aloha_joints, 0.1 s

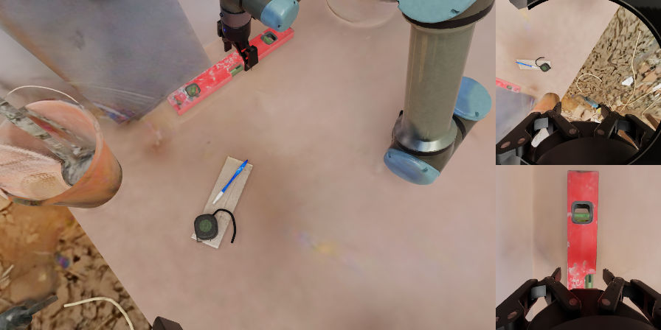R joints 71 -68 112 -135 -90 -80, 555 -353 27, 0 0 -100, -88 48 0, 87. L joints 73 -126 112 -103 -81 -15, 375 374 419, 47 2 -88, -2 100 2, 87. Camera 277 245 877, 14 -33 -93, -93 -37 -1
[1.276, -2.204, 1.952, -1.800, -1.419, -0.259, 1.00, 1.238, -1.191, 1.956, -2.350, -1.574, -1.390, 1.00]

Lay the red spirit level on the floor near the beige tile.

[1.276, -2.204, 1.952, -1.800, -1.419, -0.259, 1.00, 1.236, -1.185, 1.956, -2.355, -1.574, -1.391, 0.99]
